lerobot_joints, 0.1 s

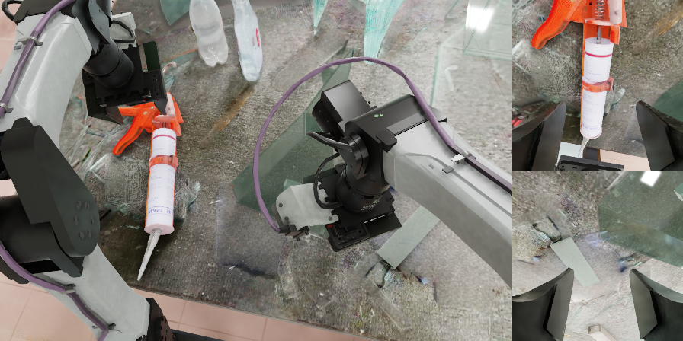R joints 37 97 75 -65 -9 -85, 255 -49 109, -4 15 -99, 84 54 5, 61. L joints 18 104 93 -60 1 -4, 363 341 155, 32 9 -94, 35 -94 3, 75. Camera 0 3 709, 44 18 -88, 20 -97 -10
{"right_j1.pos": 37.3, "right_j2.pos": 96.7, "right_j3.pos": 75.2, "right_j4.pos": -65.0, "right_j5.pos": -8.6, "right_j6.pos": -85.2, "right_grip.pos": 70, "left_j1.pos": 17.7, "left_j2.pos": 103.6, "left_j3.pos": 92.8, "left_j4.pos": -60.2, "left_j5.pos": 0.6, "left_j6.pos": -3.5, "left_grip.pos": 86}

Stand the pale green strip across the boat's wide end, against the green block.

{"right_j1.pos": 36.3, "right_j2.pos": 88.3, "right_j3.pos": 65.8, "right_j4.pos": -66.4, "right_j5.pos": -2.6, "right_j6.pos": -100.4, "right_grip.pos": 80, "left_j1.pos": 17.7, "left_j2.pos": 103.6, "left_j3.pos": 92.8, "left_j4.pos": -60.2, "left_j5.pos": 0.6, "left_j6.pos": -3.5, "left_grip.pos": 87}
